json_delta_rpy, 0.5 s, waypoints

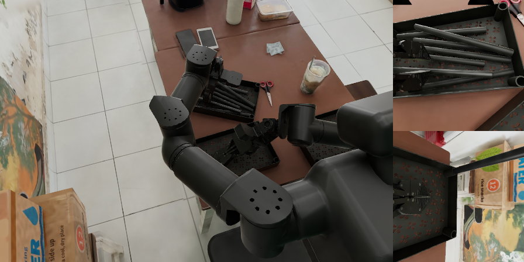R 314 202 21, -3 76 -65, 100 5 1, 0. L 594 131 42, 21 -8 -98, -76 62 -21, 22. Camera -78 385 987, 48 -14 -86, -29 -96 0

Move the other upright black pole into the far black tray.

{"right": {"position": {"x": -1.1, "y": -3.0, "z": -6.0}, "rotation": {"roll": -1.0, "pitch": 0.5, "yaw": -0.3}}, "left": {"position": {"x": -0.5, "y": 0.2, "z": -0.2}, "rotation": {"roll": 0.0, "pitch": 0.1, "yaw": -0.1}, "grip": 0.27}}
